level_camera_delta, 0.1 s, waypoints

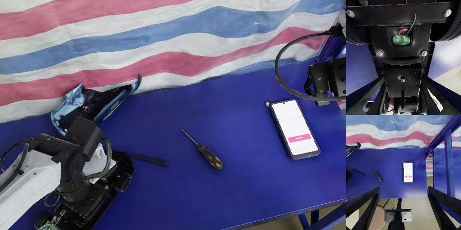R 289 525 372, -11 88 47, 98 0 22, 98. L -200 780 230, -2 100 -2, 85 1 -53, 62. Camera 833, 0 86 50, 100 0 0

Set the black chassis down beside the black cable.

R500500500 L501496502501500498459
